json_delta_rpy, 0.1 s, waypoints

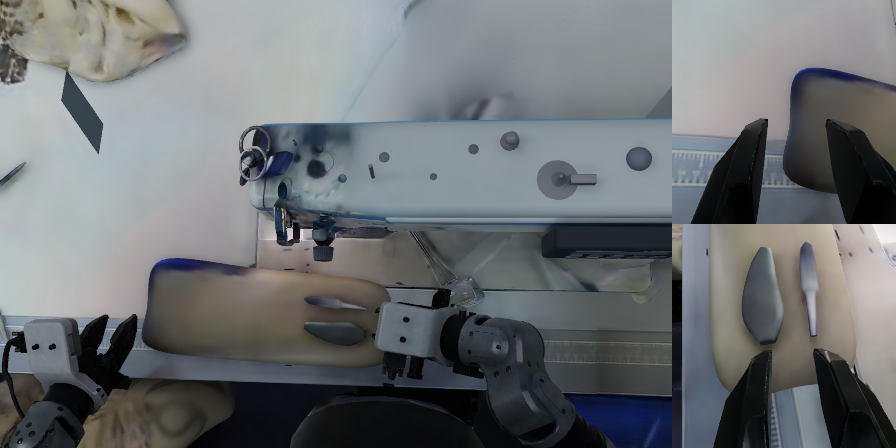R 161 35 32, 10 75 -66, 99 -14 0, 22. L 145 342 65, 75 -11 -65, 4 -98 21, 33. Camera 152 3 861, 15 11 -98, 5 -99 -10

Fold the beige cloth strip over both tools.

{"right": {"position": {"x": -2.8, "y": -6.1, "z": -15.2}, "rotation": {"roll": 1.0, "pitch": 0.6, "yaw": 0.5}, "grip": 0.26}, "left": {"position": {"x": -0.5, "y": 0.3, "z": -0.2}, "rotation": {"roll": -0.1, "pitch": 0.0, "yaw": 0.3}}}
